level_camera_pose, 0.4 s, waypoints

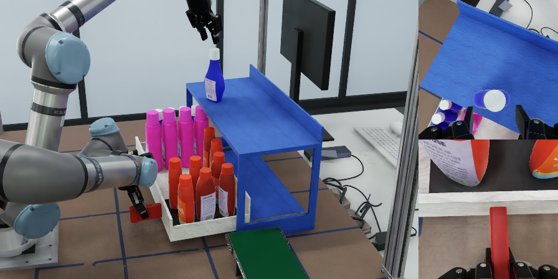R -196 939 1451, 30 95 8, 27 0 -96, 18. L 3 497 1781, 25 94 23, 67 0 -75, 52. Camera 1005, 0 43 90, 100 0 0
R451735613530595508527500404018 L501624695525594523567500425052

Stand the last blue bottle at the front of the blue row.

R451734613531595509527500404000 L504636698525594523567500426052
